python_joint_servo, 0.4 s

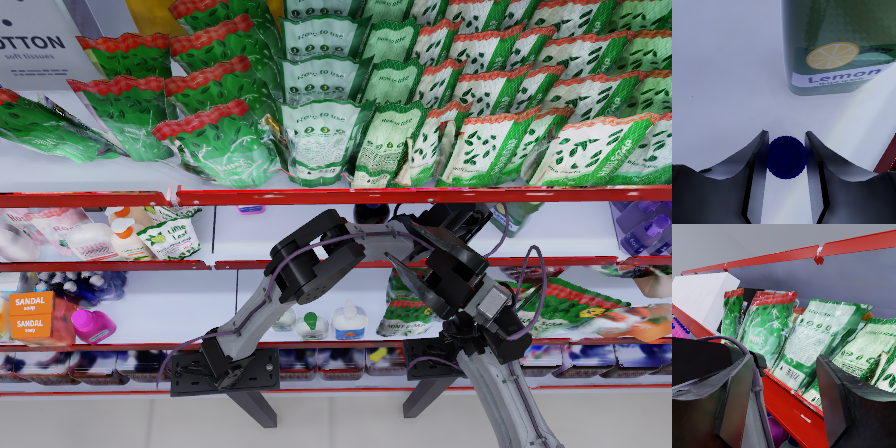R joints 15 7 7 65 -36 14, 88 -95 391, 17 66 73, 64 -64 42, 52. L joints -64 130 83 18 -5 -2, 279 -297 42, 47 -74 -48, -85 -53 -1, 29. Camera -232 28 1178, 42 -3 -91, -7 -100 0
right.servo_j([0.255, 0.127, 0.122, 1.142, -0.636, 0.245])
right.gripper.move(0.052)
left.servo_j([-1.109, 2.271, 1.450, 0.311, -0.084, -0.033])
left.gripper.move(0.029)

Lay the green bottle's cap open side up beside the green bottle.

right.servo_j([0.255, 0.127, 0.122, 1.142, -0.636, 0.243])
left.servo_j([-1.109, 2.274, 1.454, 0.327, -0.078, -0.041])
left.gripper.move(0.000)
